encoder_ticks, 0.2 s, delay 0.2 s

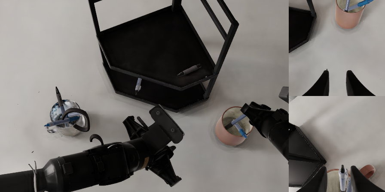R joints -6 79 -34 79 23 -56, 344 -268 136, 69 25 -68, -17 -86 -49, 31. L joints -65 88 -64 18 34 -29, 215 -56 192, 40 -44 -80, -73 -68 1, 23. Camera 3 -32 980, 38 5 -92, 12 -99 0
1978,2947,1666,2945,2304,1414,31,1303,3051,1316,2248,2438,1723,23

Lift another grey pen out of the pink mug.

2002,2983,1673,3050,2270,1314,31,1303,3051,1316,2248,2438,1723,23
